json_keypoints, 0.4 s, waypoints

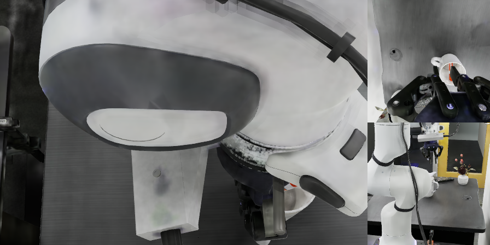R 544 -94 253, 0 -12 -99, -3 99 -12, 29. Camera 468 -200 760, 3 35 -94, 100 -7 1
{"arm": {"points": [543.4, -80.2, 372.0, 544.5, -118.5, 255.7, 542.9, -70.2, 250.0]}}

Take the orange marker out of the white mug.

{"arm": {"points": [628.7, -48.5, 279.3, 629.6, -73.0, 159.3, 626.8, -24.2, 159.3]}}
